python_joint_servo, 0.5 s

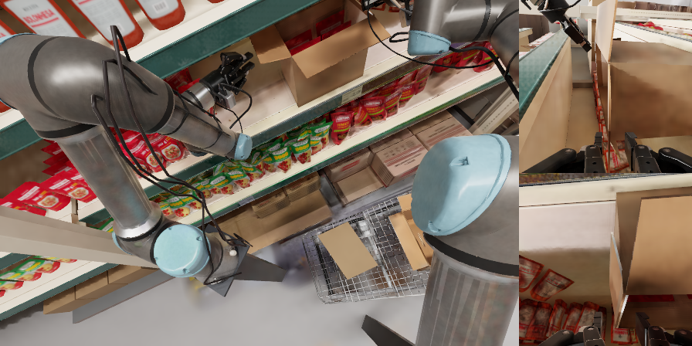R joints 109 -41 53 -149 -72 -19, 837 176 270, 55 52 -65, -71 70 -4, 39. L joints 98 -64 136 -242 -113 -86, 556 449 254, 96 -25 -15, -14 5 -99, 27. Camera 79 26 771, 27 37 -89, 45 -86 -23
right.servo_j([1.900, -0.708, 0.923, -2.598, -1.250, -0.339])
right.gripper.move(0.039)
left.servo_j([1.710, -1.125, 2.375, -4.228, -1.965, -1.494])
left.gripper.move(0.027)

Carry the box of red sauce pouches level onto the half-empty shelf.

right.servo_j([1.893, -0.728, 0.941, -2.598, -1.246, -0.344])
right.gripper.move(0.040)
left.servo_j([1.715, -1.132, 2.389, -4.236, -1.969, -1.492])
left.gripper.move(0.028)
